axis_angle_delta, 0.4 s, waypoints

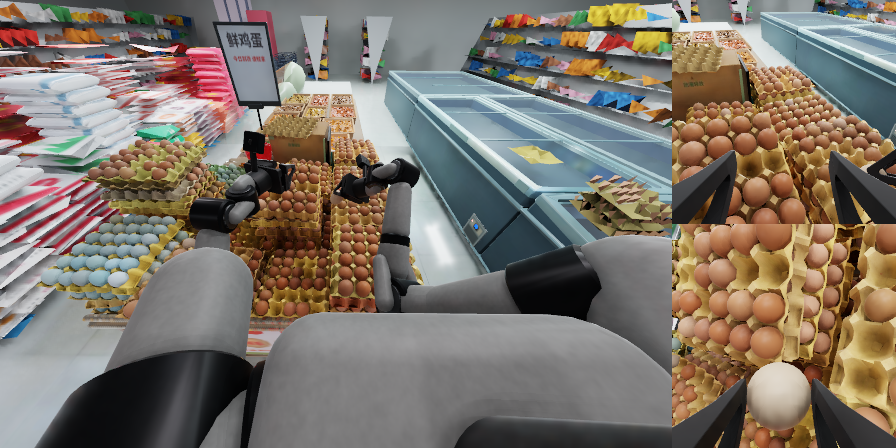R 591 47 345, 52 61 -60, 24 -77 -59, 41. L 551 213 467, 92 -36 -12, -36 -93 2, 59. Base. Camera 62 62 738, 70 0 -72, 1 -100 1

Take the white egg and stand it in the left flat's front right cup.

right position: -3.8 1.4 4.2; rotation: 0.95 -0.03 0.30 25.7; gripper: 3.6
left position: -2.3 -0.2 -0.9; rotation: -0.09 -0.57 -0.82 20.5; gripper: 6.0
base: 0.0 0.0 0.0
